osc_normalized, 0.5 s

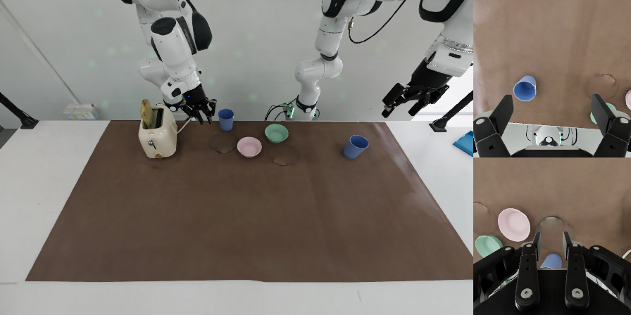R 416 -150 240, 2 21 -98, -12 -97 -22, 33. L 535 460 378, 4 -3 -100, 12 -99 3, 88. Camera 993 -35 790, -59 1 -81, 0 100 1

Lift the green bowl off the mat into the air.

[-0.153, 0.299, -0.186, 0.055, -0.009, -0.013, 0.25, 0.000, 0.000, 0.000, 0.000, 0.000, 0.000, -1.00]
